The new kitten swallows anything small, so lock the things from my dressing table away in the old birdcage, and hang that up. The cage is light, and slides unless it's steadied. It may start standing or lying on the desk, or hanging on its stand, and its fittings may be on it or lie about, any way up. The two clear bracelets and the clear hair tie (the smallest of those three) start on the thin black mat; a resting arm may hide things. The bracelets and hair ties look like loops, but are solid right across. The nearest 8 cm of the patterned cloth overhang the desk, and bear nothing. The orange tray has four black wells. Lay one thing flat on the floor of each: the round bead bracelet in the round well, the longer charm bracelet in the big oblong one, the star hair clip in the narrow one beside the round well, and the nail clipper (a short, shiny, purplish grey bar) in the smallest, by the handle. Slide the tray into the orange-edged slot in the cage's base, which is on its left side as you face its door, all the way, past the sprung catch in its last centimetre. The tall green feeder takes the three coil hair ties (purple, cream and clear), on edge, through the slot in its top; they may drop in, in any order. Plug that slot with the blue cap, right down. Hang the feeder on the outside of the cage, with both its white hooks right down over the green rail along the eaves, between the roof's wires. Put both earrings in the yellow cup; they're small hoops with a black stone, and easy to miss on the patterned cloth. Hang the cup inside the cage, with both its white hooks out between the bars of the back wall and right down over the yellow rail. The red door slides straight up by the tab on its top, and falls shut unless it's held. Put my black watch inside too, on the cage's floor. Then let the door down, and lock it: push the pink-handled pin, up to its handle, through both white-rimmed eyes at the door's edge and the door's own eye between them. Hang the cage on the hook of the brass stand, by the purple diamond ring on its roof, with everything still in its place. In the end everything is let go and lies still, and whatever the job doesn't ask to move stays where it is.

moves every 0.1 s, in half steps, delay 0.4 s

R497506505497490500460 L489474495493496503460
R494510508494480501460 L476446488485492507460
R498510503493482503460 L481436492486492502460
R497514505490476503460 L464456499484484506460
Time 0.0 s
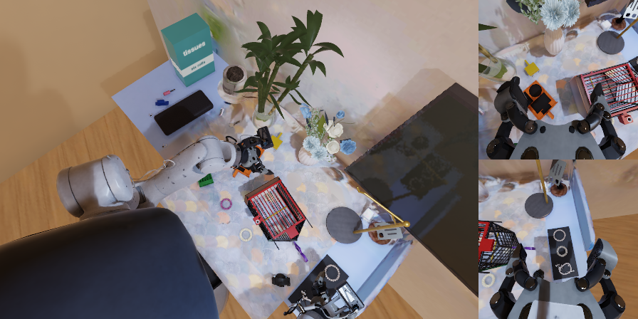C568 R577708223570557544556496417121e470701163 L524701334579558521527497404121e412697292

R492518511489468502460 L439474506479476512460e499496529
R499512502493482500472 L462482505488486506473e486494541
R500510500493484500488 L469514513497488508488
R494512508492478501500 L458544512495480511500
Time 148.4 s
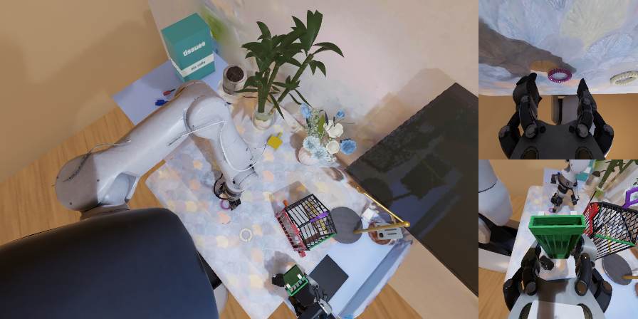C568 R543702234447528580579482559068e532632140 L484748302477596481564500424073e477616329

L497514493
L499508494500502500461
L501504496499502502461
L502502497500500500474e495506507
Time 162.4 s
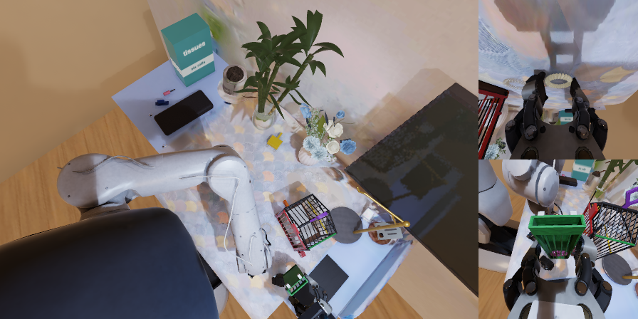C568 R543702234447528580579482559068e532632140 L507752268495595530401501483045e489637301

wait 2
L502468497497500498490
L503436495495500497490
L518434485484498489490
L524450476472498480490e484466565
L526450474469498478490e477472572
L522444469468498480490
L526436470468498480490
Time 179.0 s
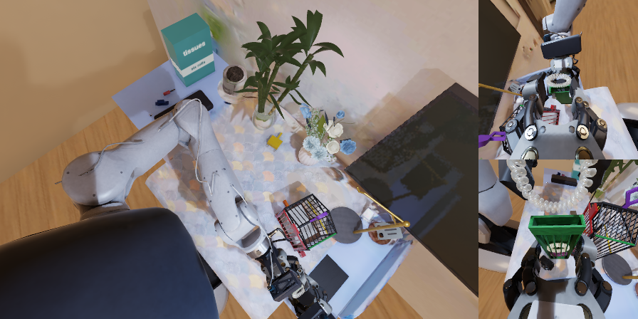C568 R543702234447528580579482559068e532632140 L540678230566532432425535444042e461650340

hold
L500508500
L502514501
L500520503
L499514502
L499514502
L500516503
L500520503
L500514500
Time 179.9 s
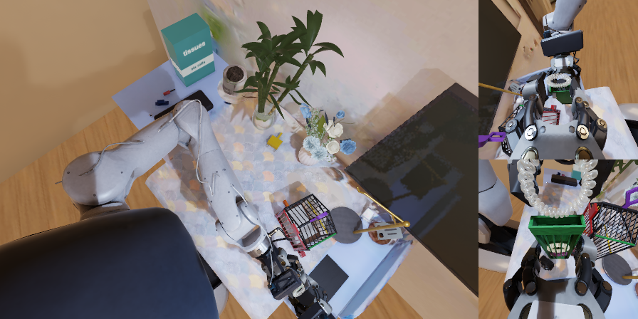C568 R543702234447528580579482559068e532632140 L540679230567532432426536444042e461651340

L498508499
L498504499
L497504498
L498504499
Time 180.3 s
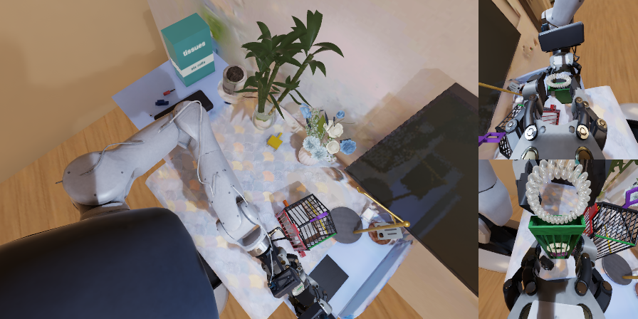C568 R543702234447528580579482559068e532632140 L541682231567532432426536443042e461652340

hold
hold
hold
L498500499500500500519
L500500500500500500519
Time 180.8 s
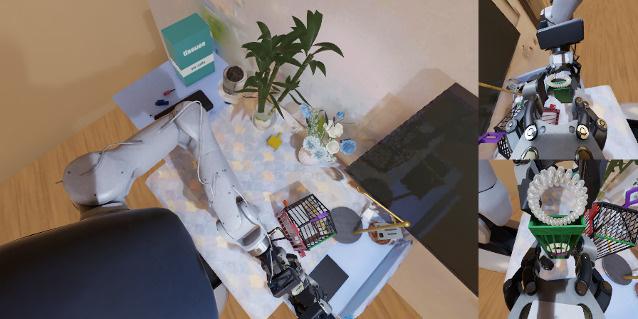C568 R543702234447528580579482559068e532632140 L540682231566532432426536444042e461652340

L500500500500500500514
hold
hold
hold
hold
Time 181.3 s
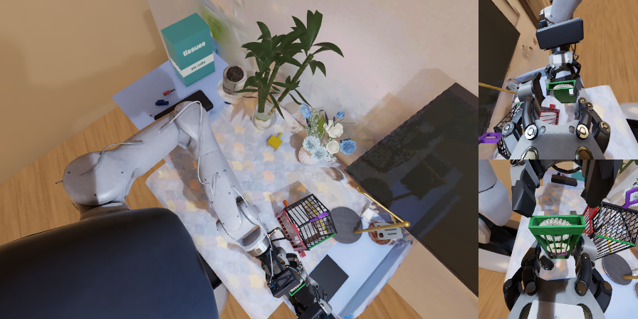C568 R543702234447528580579482559068e532632140 L540683231566532432425536444059e461652340

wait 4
L478482521
L456462542
L454474556495490497493
L459496559490484493492
L454518558488484496495
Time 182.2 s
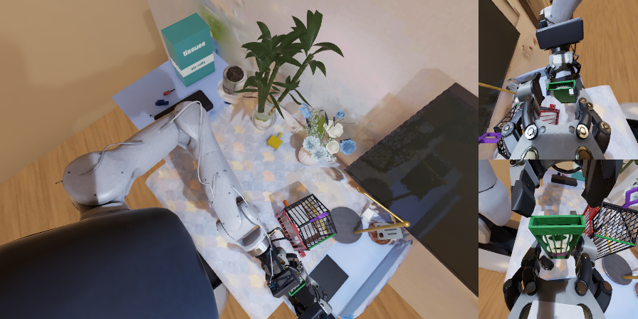C568 R543702234447528580579482559068e532632140 L538682232566532432425535444060e458652342

L471516538492490497500e441516518
L472518539494488498500e442518513
L468516553488482496500
L462522561487480498500
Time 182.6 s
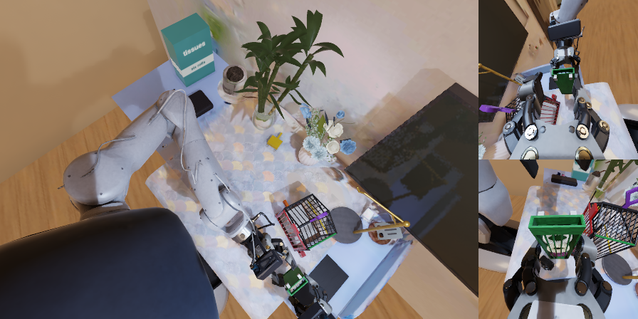C568 R543702234447528580579482559068e532632140 L530679243573525437432535435053e446651349

L469522541493486500500
L469520541493486500500
L466518552490482498500
L459528562488478499500
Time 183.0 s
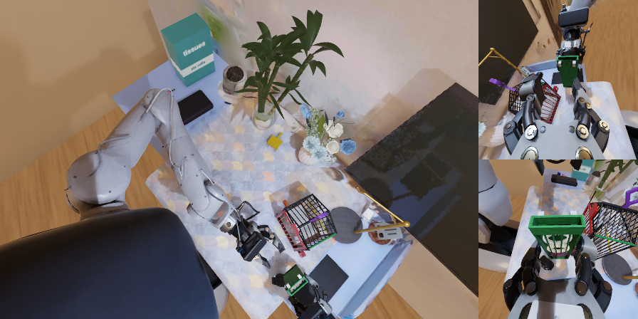C568 R543702234447528580579482559068e532632140 L523682253581518444441532426053e433653352

L470522543492486501500
L469522541492486501500
L468518553490482500500
L459528559489480502500
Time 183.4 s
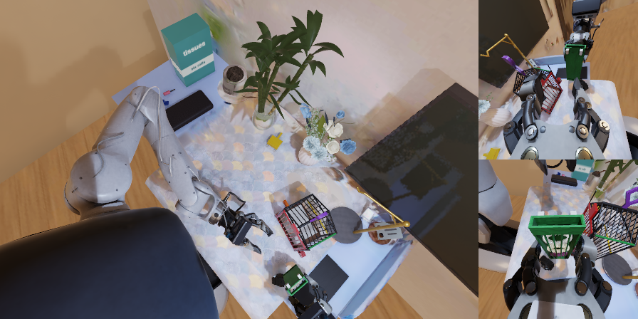C568 R543702234447528580579482559068e532632140 L517685263588512453452527417053e421652353

L470520543492484501500e455494495
L470524543492484504500e457494495
L468518556490480500500
L462524564489478502500
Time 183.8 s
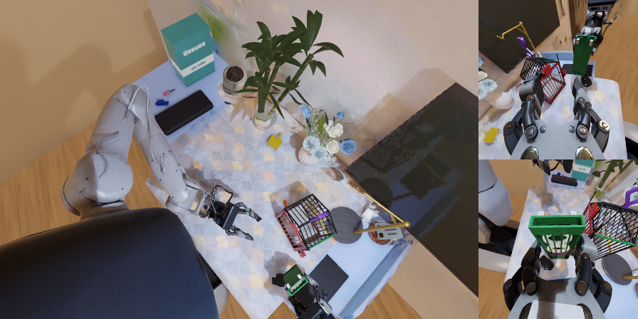C568 R543702234447528580579482559068e532632140 L510688273593508463462521410053e412650354

L473520545493486503500
L472522544493486503500
L465520556490480503500
L461526563489478505500
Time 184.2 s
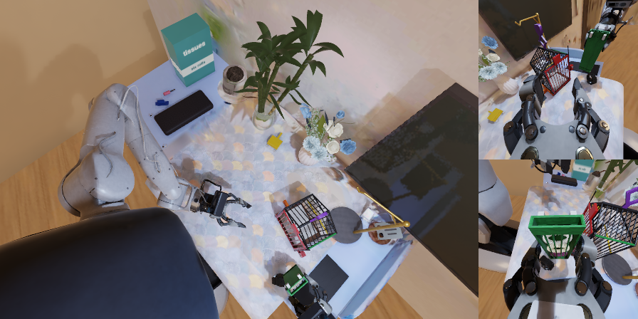C568 R543702234447528580579482559068e532632140 L504692283597507475474514404053e404648353

L472518544493484503500
L472520544495484504500
L467520555490480503500
L461524563492478504500
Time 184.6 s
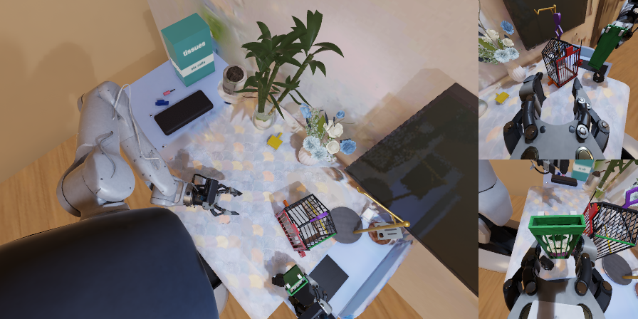C568 R543702234447528580579482559068e532632140 L498696291599507485485508401053e400645353

L472516544495486504500
L472516544495486504500
L467518555490480503500e479488495
L460524560489478505500e480488493
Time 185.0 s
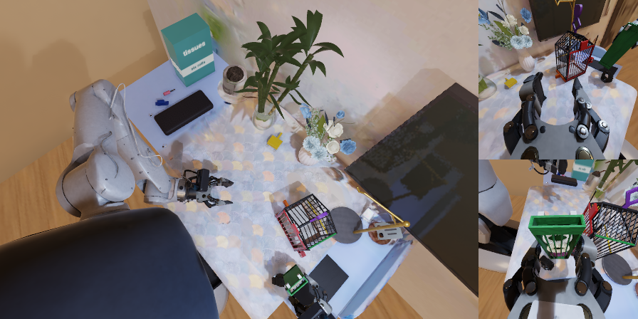C568 R543702234447528580579482559068e532632140 L490700303600508500500500400053e396642352

L471516541495484504500
L471516541495484504500
L467518555492480504500
L459522562491480506500
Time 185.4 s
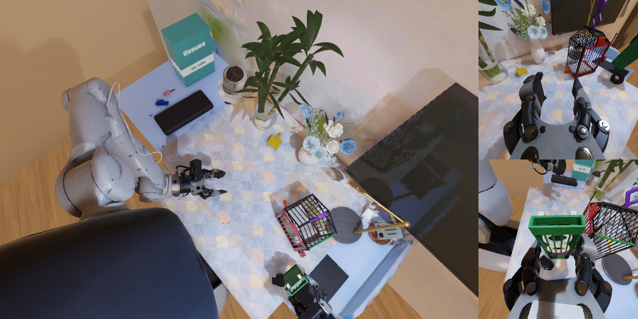C568 R543702234447528580579482559068e532632140 L483703313599511512513494401053e393639352

L473514542495486504500
L473514542497484505500
L465516554492480504500
L459520559492478504500
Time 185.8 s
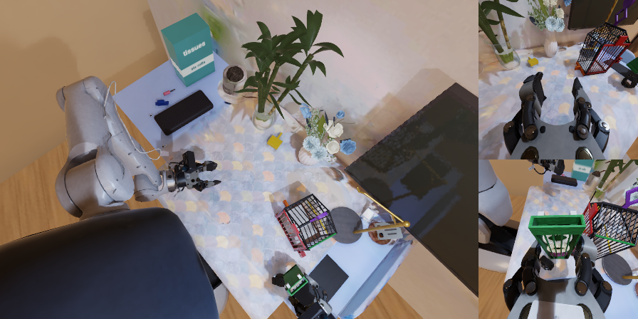C568 R543702234447528580579482559068e532632140 L476707322596515524526488404053e391637352

L471514541497486505500
L471514541497486505500
L463518552494480505500
L459520559493478507500
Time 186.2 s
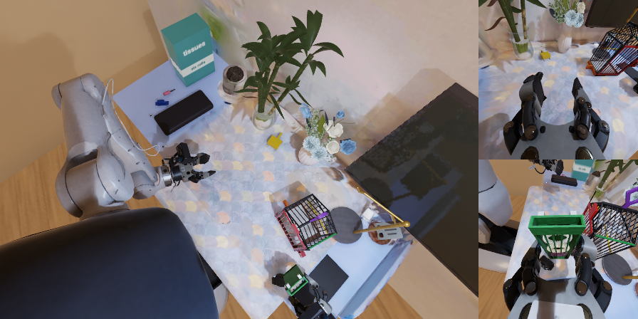C568 R543702234447528580579482559068e532632140 L471710331592519535538485409053e391635352

L471514541495486504500
L471514541497486505500
L462518551494480505500
L456518559495478507500
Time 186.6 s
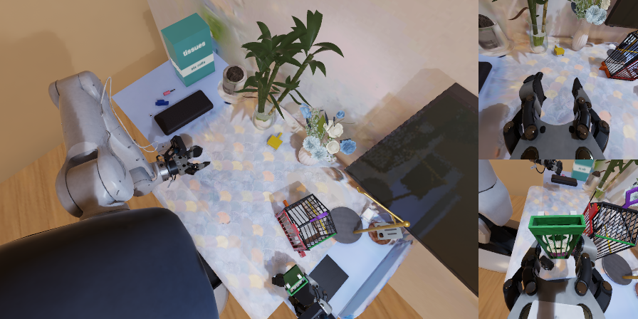C568 R543702234447528580579482559068e532632140 L464713340586524546550483415053e390632352

L469514541497484505500
L470514540497484505500
L462516551495480507500
L456516559495478507500
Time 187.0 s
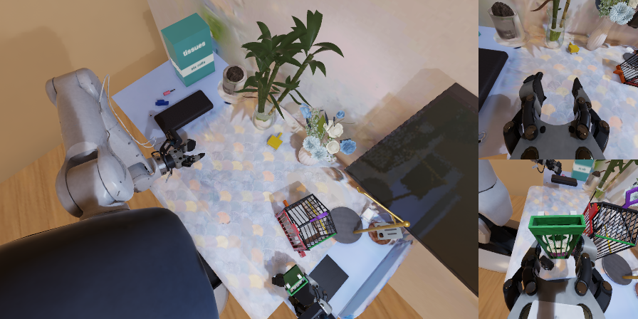C568 R543702234447528580579482559068e532632140 L455717351577530557563481425053e390630352

L471510541498486503500
L474512540498486503500
L463516552497480505500
L460516560497478505500
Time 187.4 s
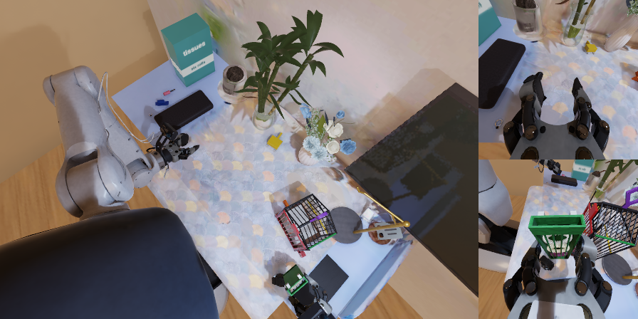C568 R543702234447528580579482559068e532632140 L447721360567536566574482435053e390628352

L473510542498484503500
L473510542499484504500
L464516551497480505500
L460516557497478505500
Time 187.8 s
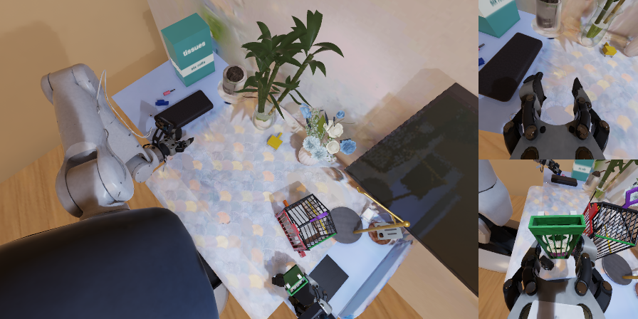C568 R543702234447528580579482559068e532632140 L441724368558539572581482444053e390626352

L473508542499486504500
L473508542500486503500
L463514552498480503500
L458518556498478506500
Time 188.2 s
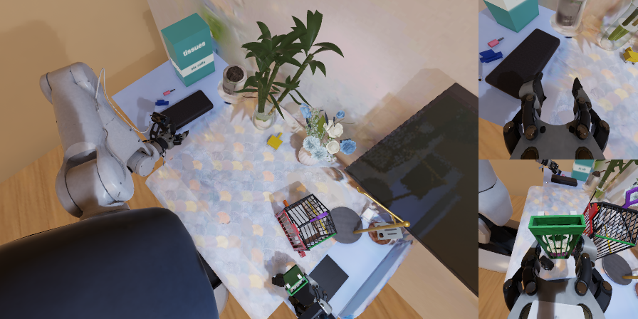C568 R543702234447528580579482559068e532632140 L432728378543544578590485459053e390625352

L474510540499484504500
L474510540500484503500
L463516550499480504500
L457518555499478504500
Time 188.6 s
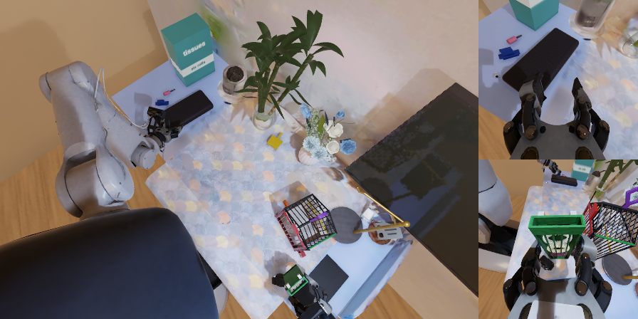C568 R543702234447528580579482559068e532632140 L424731387531547583595488471053e390625352

L474510540499486502500
L472510539500486503500
L461514548501480506500
L461516548501480506500
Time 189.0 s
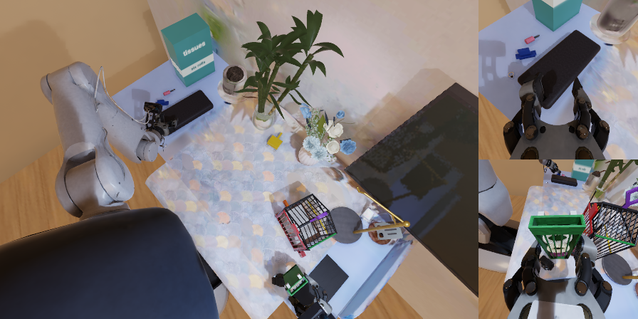C568 R543702234447528580579482559068e532632140 L417735396517549586599492485053e391626352

L472512539500486503500
L478510531500488503500
L480506528500490503500
L486506524500492500500
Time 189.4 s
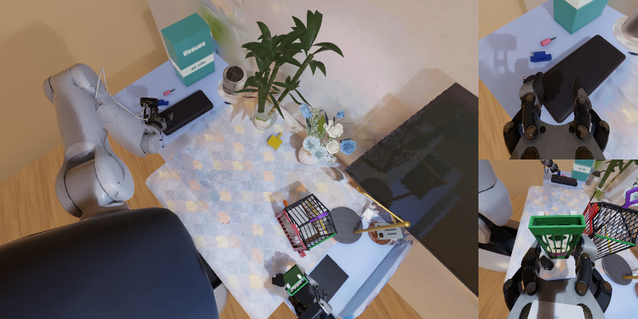C568 R543702234447528580579482559068e532632140 L410737403506550587600495496053e391628352

L488504521502492501500
L491504516502494501500
L494504513500496500500
L494502513500496500500
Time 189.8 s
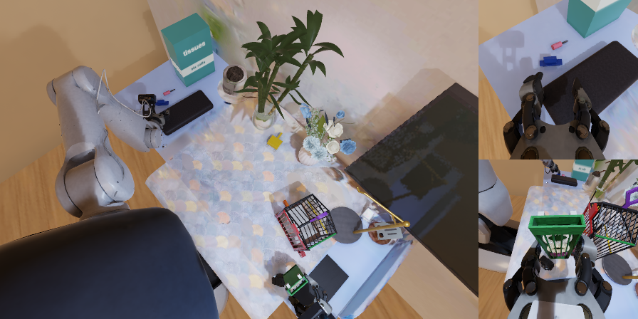C568 R543702234447528580579482559068e532632140 L405740408498550587600497504053e391630352

L494502513500494500500
L495504511
L496502509500496500500
L499500504
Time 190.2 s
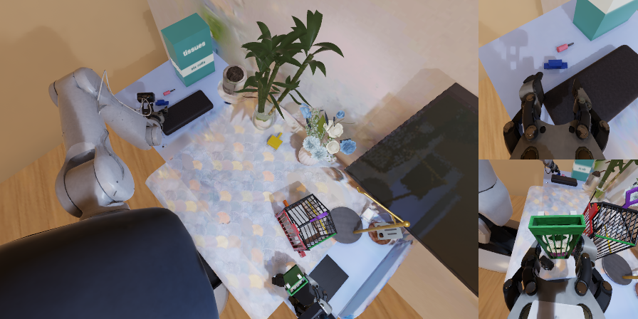C568 R543702234447528580579482559068e532632140 L402741411494550587600498508053e391631352

L503498502
L503498502
L503500502
L503500502
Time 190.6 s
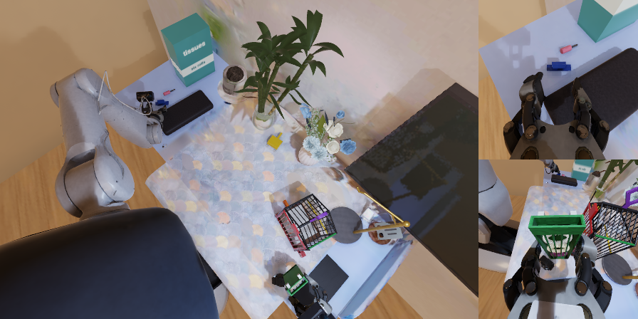C568 R543702234447528580579482559068e532632140 L401741413491550586599499511053e391632352

hold
hold
hold
L496506519
L495514535502502501500
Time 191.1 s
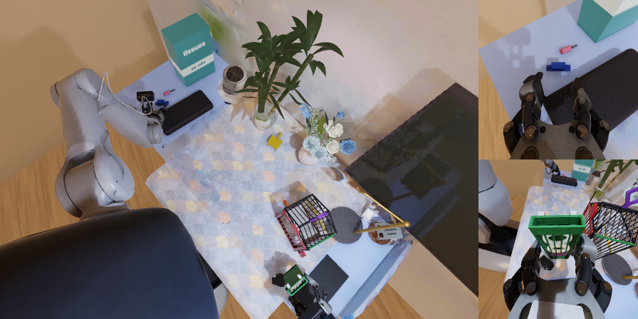C568 R543702234447528580579482559068e532632140 L401741413491550586599499512053e392633352

L498508528
L499510522
L500512524
L500510524
L501506513
L500506510
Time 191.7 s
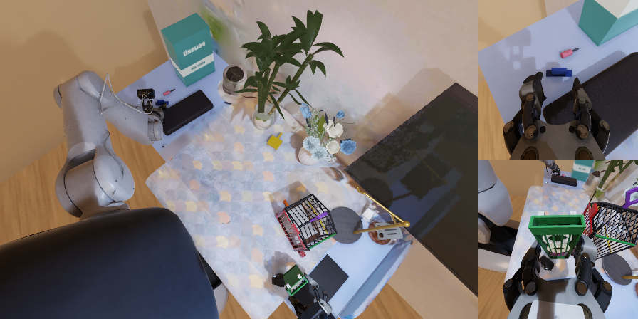C568 R543702234447528580579482559068e532632140 L400744418491549586599499511053e392635352

L499508512
L501508513
L501506513
L501506513
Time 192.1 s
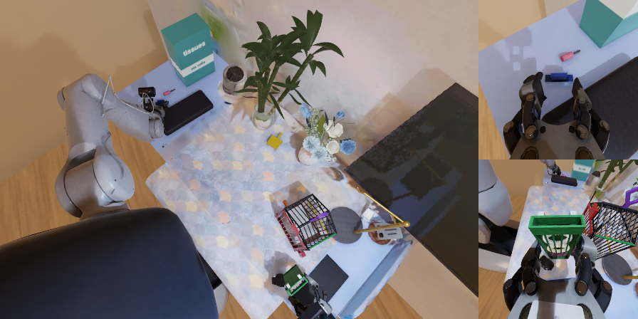C568 R543702234447528580579482559068e532632140 L400745421491549587599499511053e393637352

L501506513
L503504507500500500469
L503500502500500500469
L502500501500500500481
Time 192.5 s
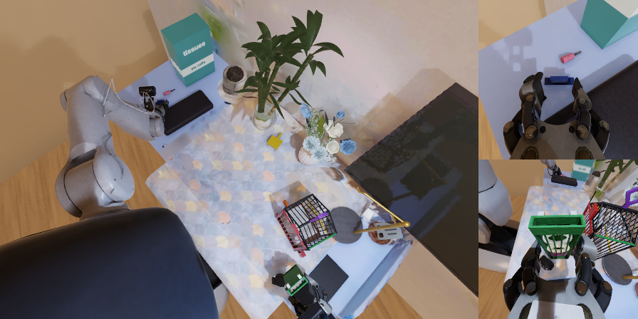C568 R543702234447528580579482559068e532632140 L399747424491549587599499511053e393639352

L500500500500500500489
L500500500500500500489
L500500500500502500490
hold
